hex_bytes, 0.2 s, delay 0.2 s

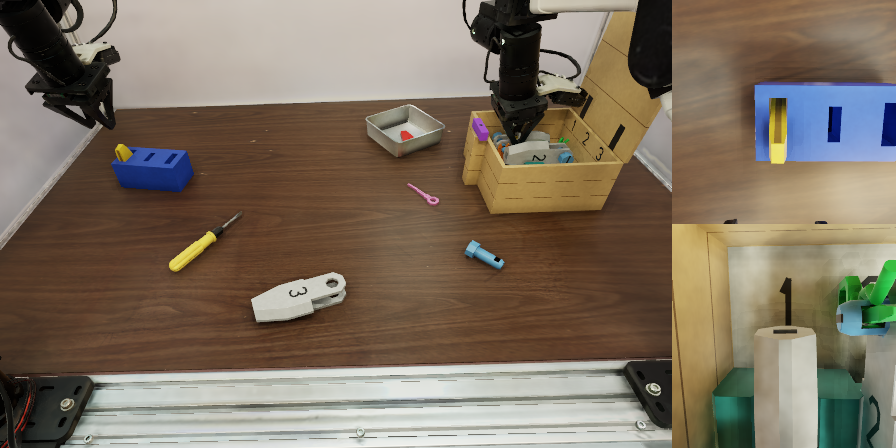R 309 395 675, 21 98 6, 1 5 -100, 21. L -396 315 626, 5 97 25, 98 0 -18, 31. Camera 454, -2 66 75, 100 3 0

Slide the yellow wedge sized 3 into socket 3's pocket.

80280D7237F68037FE9657F48048077FA7FC807A98
